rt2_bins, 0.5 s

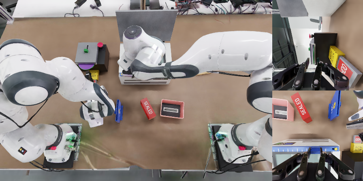R 364 56 168, 0 0 -100, 2 100 0, 36. L 388 368 113, 97 24 0, 0 0 -100, 31. Camera -14 35 938, 32 2 -95, 0 -100 -2

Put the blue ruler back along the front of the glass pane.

0 128 128 126 128 128 128 238 128 128 128 128 128 128 165
